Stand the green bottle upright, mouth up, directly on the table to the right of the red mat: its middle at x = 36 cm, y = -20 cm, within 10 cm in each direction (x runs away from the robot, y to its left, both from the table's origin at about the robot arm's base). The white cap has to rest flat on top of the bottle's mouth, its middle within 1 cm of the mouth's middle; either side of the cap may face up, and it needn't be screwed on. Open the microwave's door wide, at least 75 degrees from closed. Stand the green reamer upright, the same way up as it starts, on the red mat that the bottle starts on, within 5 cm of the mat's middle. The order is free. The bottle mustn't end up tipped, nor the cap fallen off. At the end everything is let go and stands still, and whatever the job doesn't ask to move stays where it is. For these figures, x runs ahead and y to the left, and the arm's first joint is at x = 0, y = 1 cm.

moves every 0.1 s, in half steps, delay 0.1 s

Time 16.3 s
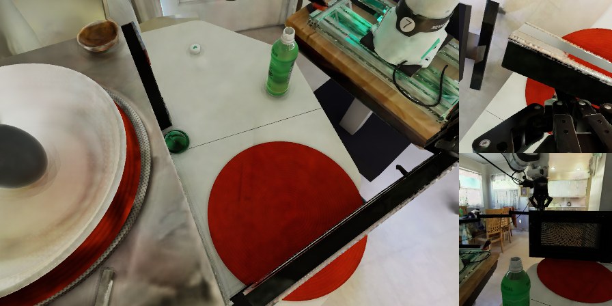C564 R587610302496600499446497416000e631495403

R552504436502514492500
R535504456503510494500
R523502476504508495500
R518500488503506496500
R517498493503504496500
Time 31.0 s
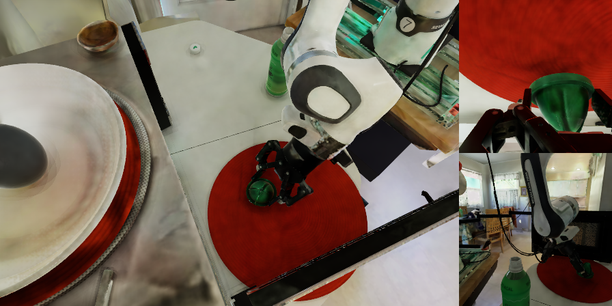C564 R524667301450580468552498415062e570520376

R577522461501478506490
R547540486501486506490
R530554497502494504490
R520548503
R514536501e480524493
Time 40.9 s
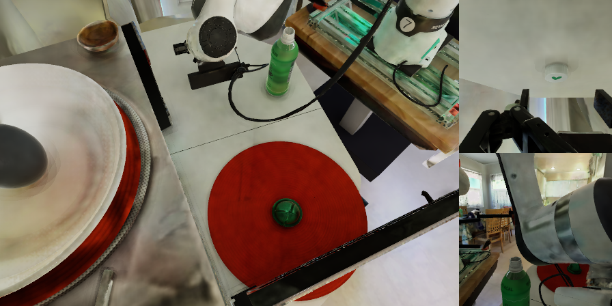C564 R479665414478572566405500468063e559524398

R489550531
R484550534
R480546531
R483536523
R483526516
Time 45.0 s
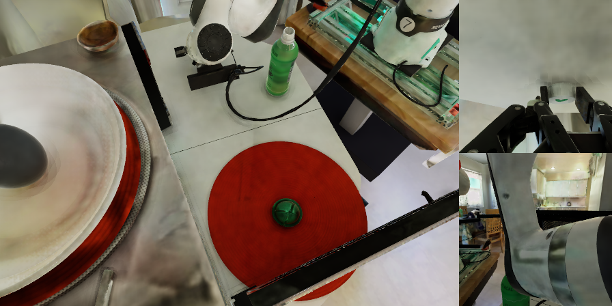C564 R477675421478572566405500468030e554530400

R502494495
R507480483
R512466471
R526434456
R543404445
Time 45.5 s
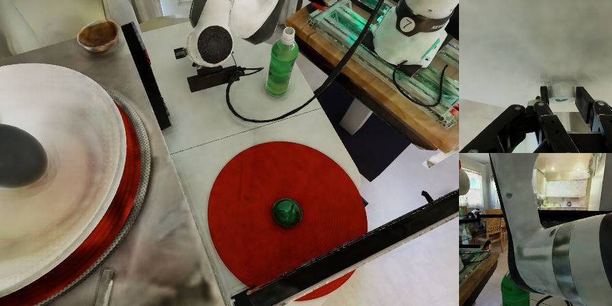C564 R477673418477572566406500467030e555529399

R573372445
R597348448
R614334455
R623328459
R630328462
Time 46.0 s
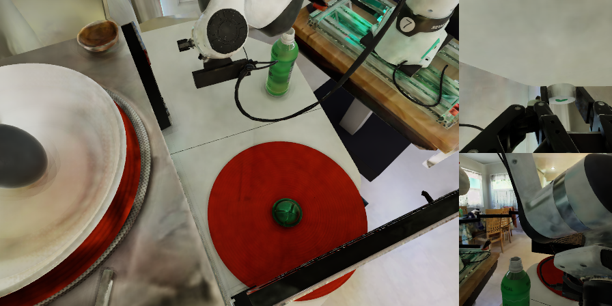C564 R484653407477572566406500467030e568515398

R633330465
R641342463
R648354459
R660382455
R668406453
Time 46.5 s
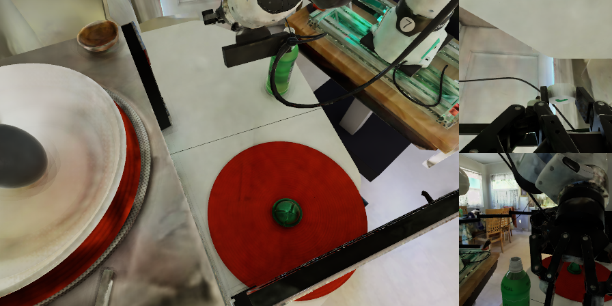C564 R503625398478571566405501468030e595499397

R667444456
R662470459
R636494470
R612506481
R579508491496504502490
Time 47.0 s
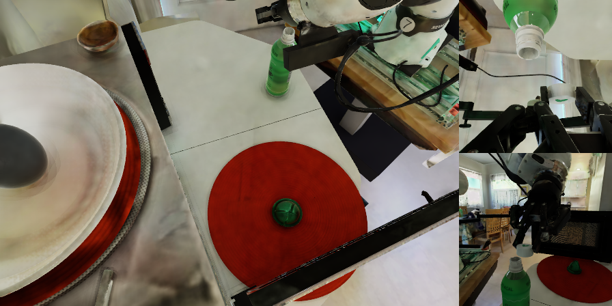C564 R529616387477571567406502466030e619495398

R557508497495506503490
R538504500495506503490
R528502501495506503490
R523500501495506503490
R521502500495506503490
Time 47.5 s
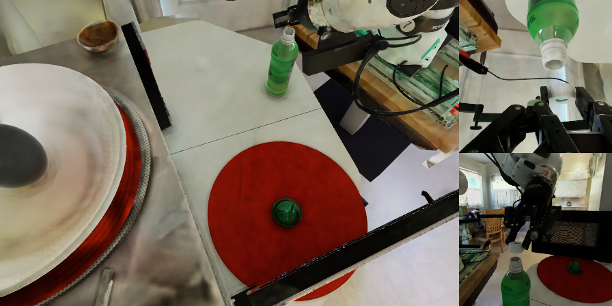C564 R535617387477571567406502465030e623494399

R521502500495506503490
R520502499495506503490
R520502499495506503490
R520500499495506503490
R520500499495506503490
R520500499495506503490
R520500499495504503490
R520500499495504503490
R518500499e512500514
R514502501e509500513
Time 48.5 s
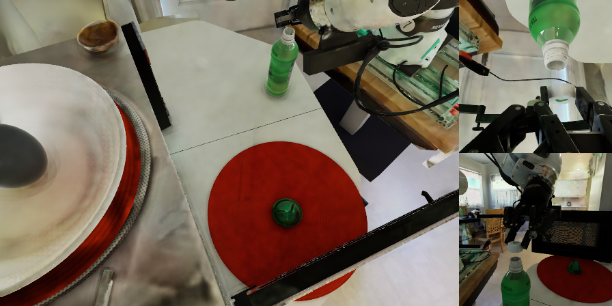C564 R536617386477571567406501466030e624494399

R513502502
R511500503
R509500504
R509500504
R509500504
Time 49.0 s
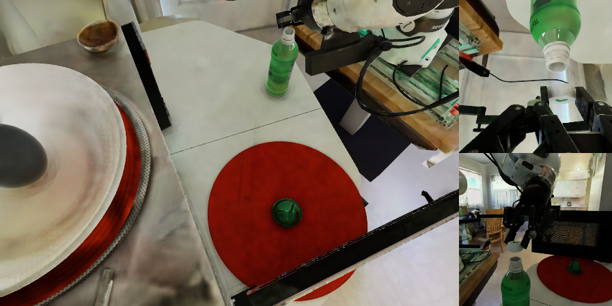C564 R536618386477571566406501466030e624494400

R509500504
R509500504
R508500502
R505500502
R504500500
hold
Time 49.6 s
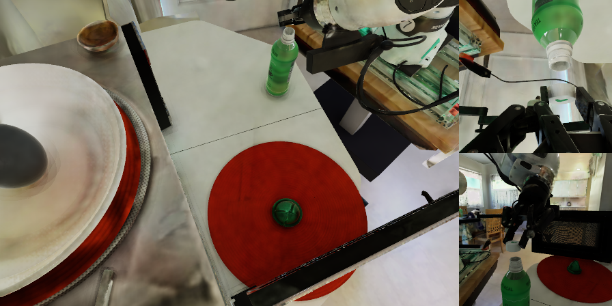C564 R537617387477571566406500467030e625494400

hold
hold
hold
R501506497
R499508498
R496518497
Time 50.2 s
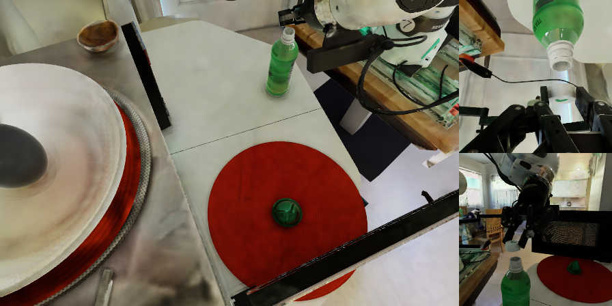C564 R537617387477572566405500467030e625494401

R495526496
R493534495
R491540491
R488538491
R485534492
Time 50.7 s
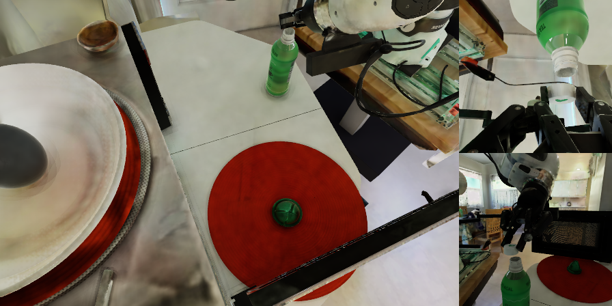C564 R539620387479572566405500469030e624494400

R483524493
R483518493
R480514493
R480512493
R480512493
R480512493
R480512493
R480512493
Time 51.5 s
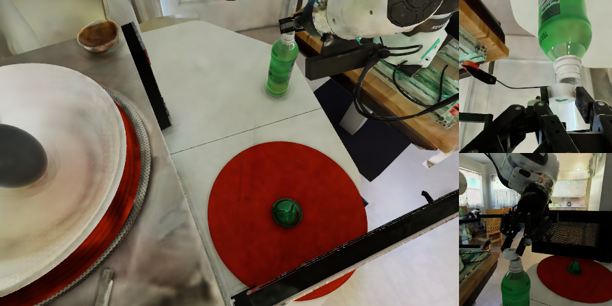C564 R539622387479572566405500469030e621494399

R484510495
R487508498
R491504500
R491500500
R491498500
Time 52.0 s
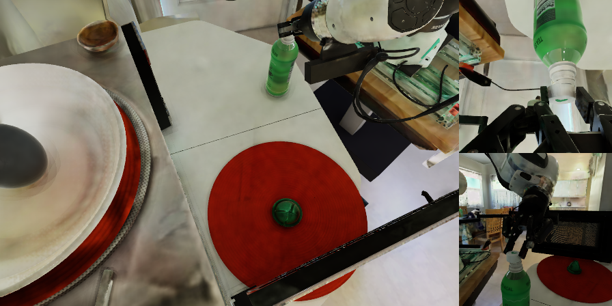C564 R538624386477572566406500467030e620494398

R491498500
R491498500
R493498499
R495500498
hold
hold
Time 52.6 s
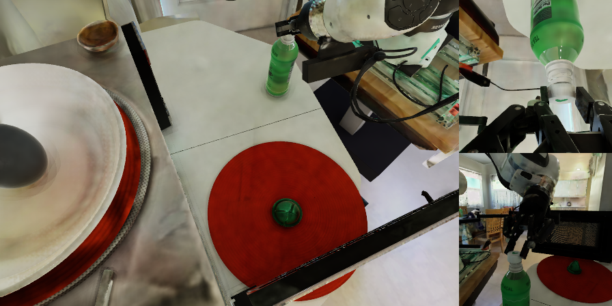C564 R537624386477572566405499468030e619495398

hold
hold
hold
R500500500502500499524
R500500500502500499524
R500500500502500499524
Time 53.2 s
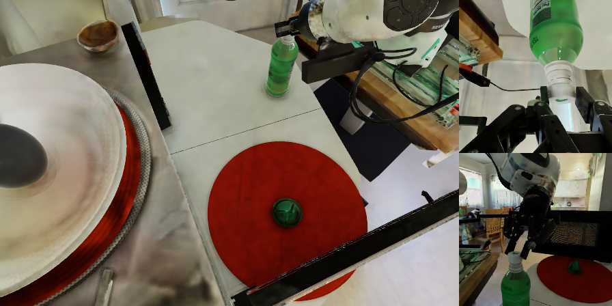C564 R537624386477572566405499468034e619495398

R500498500502500499516
R501498502502500499507
hold
R503496501
R503496501
R503496501
R503496501
R503496501
R503496501
R504494498
R504492498
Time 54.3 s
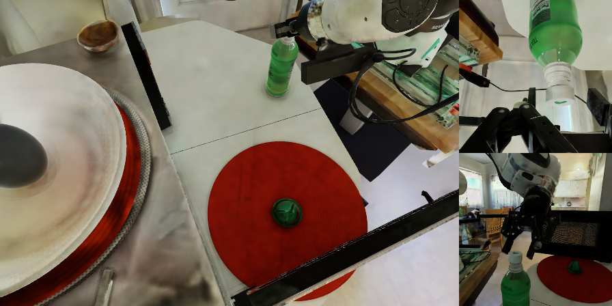C564 R536624386477572566405500468054e618495398

R509478486502500499509
R513464477502502499509
R519440463502502499517
R526420455499502498511
R528414455499502498516
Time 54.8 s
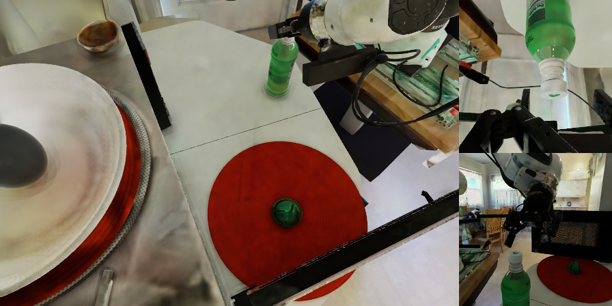C564 R536619381477571566405499467074e621495398

R530414463499500498508
R526434477499500498509
R525452487
R522472495
R522486499
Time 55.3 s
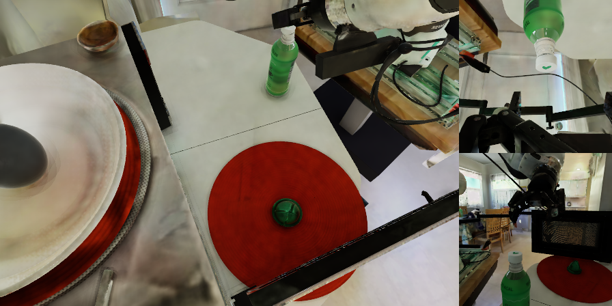C564 R537608376475571566406498467083e627495400

R522492499499504494500
R521494498499504494500
R521494498
R519494497
R519494497
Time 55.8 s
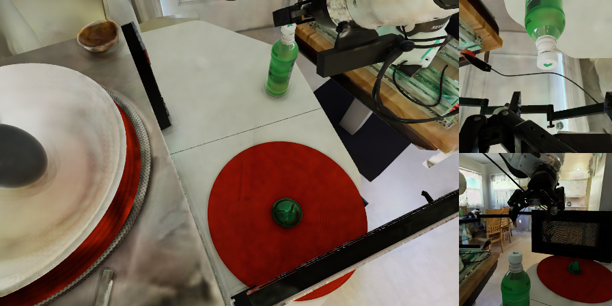C564 R538607376476571566406499467083e627495400

R519494497
R519494497
R519494497
R517494498
R511494499
R505496502
R502498504
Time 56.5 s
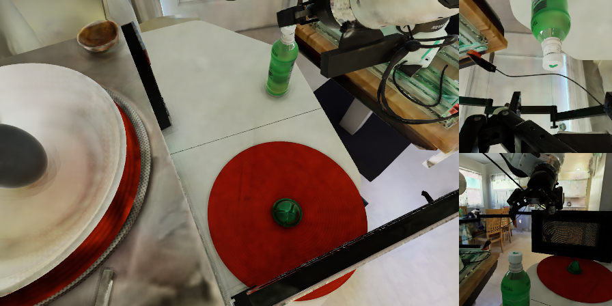C564 R540607376478572566405500468083e628495401

R502498504
R502498504
hold
hold
hold
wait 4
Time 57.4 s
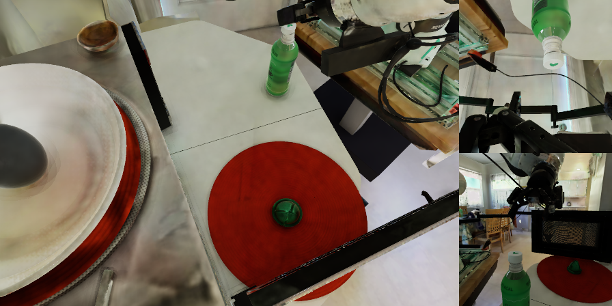C564 R540606376478572566405501468083e628495401

hold
hold
hold
hold
hold
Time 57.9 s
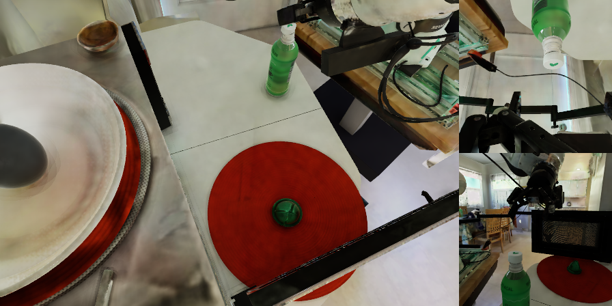C564 R540606376478572566405501468083e628495401

hold
hold
hold
hold
hold
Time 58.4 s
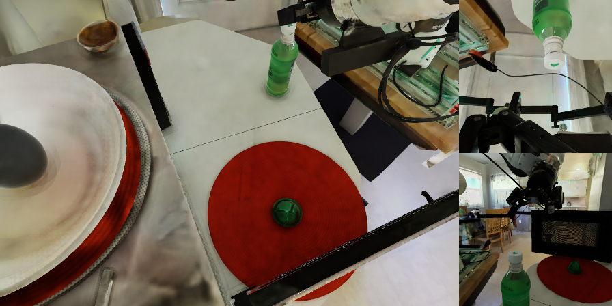C564 R540607376478572566405501468083e628495401

hold
hold
hold
hold
hold
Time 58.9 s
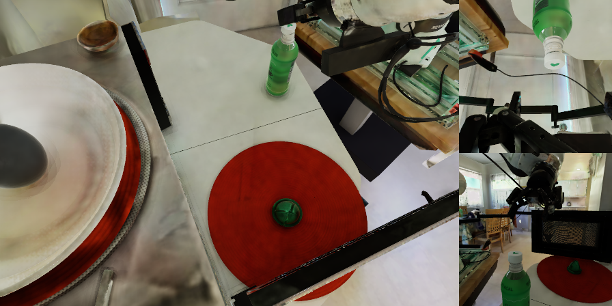C564 R540607376478572566405501468083e628495401

done
